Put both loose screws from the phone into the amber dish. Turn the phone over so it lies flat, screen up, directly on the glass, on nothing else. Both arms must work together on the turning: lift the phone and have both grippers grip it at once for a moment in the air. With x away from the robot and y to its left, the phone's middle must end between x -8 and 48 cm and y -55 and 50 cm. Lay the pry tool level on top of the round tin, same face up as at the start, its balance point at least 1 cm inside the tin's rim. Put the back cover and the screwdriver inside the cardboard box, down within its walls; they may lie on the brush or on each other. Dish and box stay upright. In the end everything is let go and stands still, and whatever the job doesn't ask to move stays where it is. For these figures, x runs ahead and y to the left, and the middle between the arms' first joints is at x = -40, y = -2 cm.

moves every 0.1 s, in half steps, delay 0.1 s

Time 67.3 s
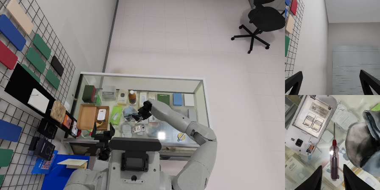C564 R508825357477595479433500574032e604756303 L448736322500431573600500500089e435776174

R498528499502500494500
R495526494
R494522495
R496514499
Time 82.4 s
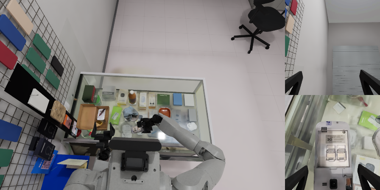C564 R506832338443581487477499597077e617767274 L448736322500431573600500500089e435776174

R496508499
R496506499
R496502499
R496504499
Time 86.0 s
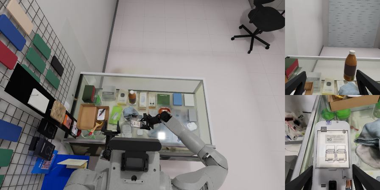C564 R505812341415552488500522597059e620770264 L457774338505492600600496494078e433777176

R504474501483514523490 L531540522479516482500
R505470504481518526490e491520461 L538542526478522476500
R504474501481516526490e490522460 L539528524483522475500e480520535
R500476497478516526490 L537522520486524472500e481518533
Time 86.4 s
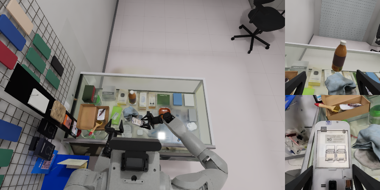C564 R506806342407537494507533594059e619772258 L464780342518503598596478483078e433780181

R498474499478516526490 L537520517487524473500
R502472501481516526490 L537516517491522471500
R502470504481516526490 L535512516491522471500
R503470502481518526490 L534510515492522470500
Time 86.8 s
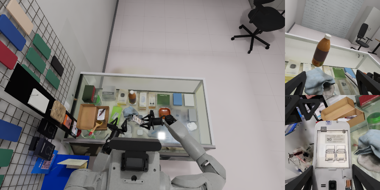C564 R506804343402522500511546588059e616776252 L472783344534505594587459471078e431783186

R502470501480518527490 L534504515494522468500
R501470498482516529490 L534504515495522469500
R500468500483516527490 L534504515495522469500
R500466503483516527490 L532504514495522469500
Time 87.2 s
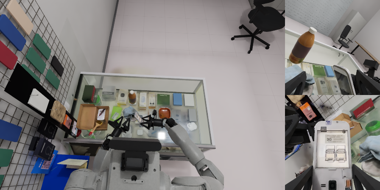C564 R506799344401504513513561578059e613779244 L481783346551497586567438459078e431787193

R502466504482516529490 L534504515495522469500
R503468502482516529490 L534504515494520471500
R502468501483516527490 L535504513494520468500
R500466500483516527490 L535500513495522466500
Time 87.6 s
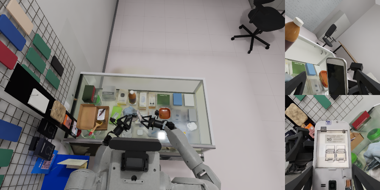C564 R506795346404492525511572569059e608783237 L486783348561489579548426453078e431789199

R502464501482516529490e460522453 L538504513494522468500
R503466502484516525490e459520455 L535504513496520472500
R502470501488512523490 L528500513498516476500
R501474498490510520490 L523502509497514480500
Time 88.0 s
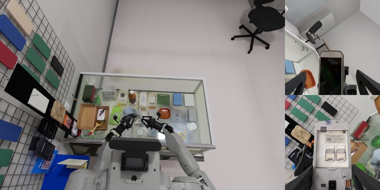C564 R506790346410480539506582557059e601786228 L493783351569476569521416450078e434792206

R504478501496506512490 L514502508497508488500
R506478502497504510490 L512502504497506490500
R506476505496506512490 L515502503498508489500
R508474506495508514490 L516504505498510486500
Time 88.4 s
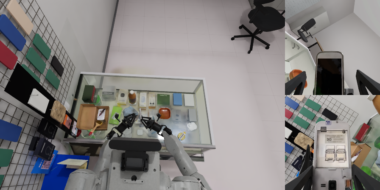C564 R506789347413477544504585553059e598788224 L495783351570472566513415450078e435794209

R504476501495506514490 L517504507498508486500
R504480501495506514490 L515500506498508486500
R506480502499504509490 L510500503496506492500
R506482502 L504502501
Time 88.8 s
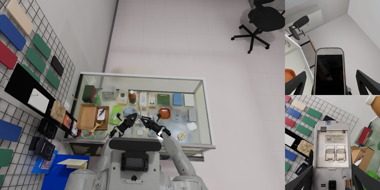C564 R506787347417473549500588548059e595789222 L499783352571466562502413450078e437795212

R508484503
R508486503
R508486503
R506488502
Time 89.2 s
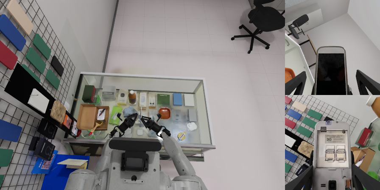C564 R506786347417472549500587548059e594789221 L499783352571467562502413451078e437795212

R503494502
hold
hold
hold
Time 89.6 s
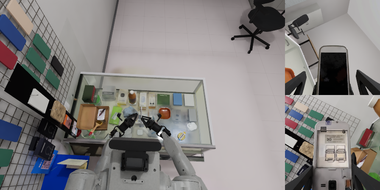C564 R506786347418471549499587549059e594789221 L499783352571466562501413451078e437795213

L512494507501498498500
L522490511501496498500
L525486513502494497500
L519488511
L512492511
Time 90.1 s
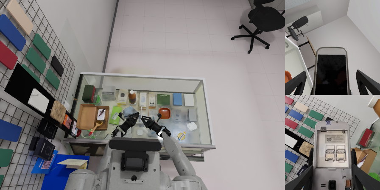C564 R507786347418471549499587549059e594789221 L503781354569464563500413451078e441795213

L509496511
L509494511
L511494513
L513494512
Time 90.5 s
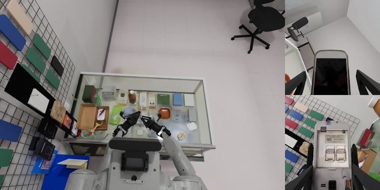C564 R507786347418471549499587549059e594789221 L504780355569465563501413451078e442796215

L509496509
L504498505
hold
hold
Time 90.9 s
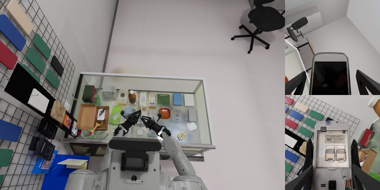C564 R507786347418471549499587549059e594789221 L505780357569465563501413451078e443796216

hold
hold
hold
L500500500500498500472
L500500500500498500472
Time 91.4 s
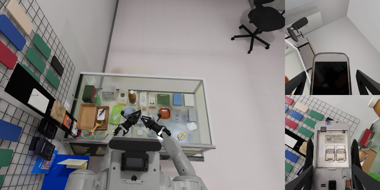C564 R507786347418471549499587549059e594789221 L505780357569465564502413450066e443796216

L501500498500500500484
L501500498500500500492
L501500498500500500492
L501500498500500500492
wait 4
R500500500500500500514
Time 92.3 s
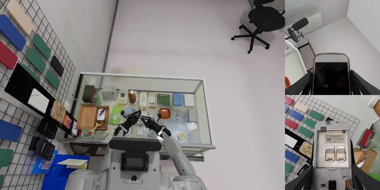C564 R507785347418471549499587549059e594789221 L505780357568465564502413450059e444796216

R500500500500500500514
R500500500500500500511
L496498502
L496498502
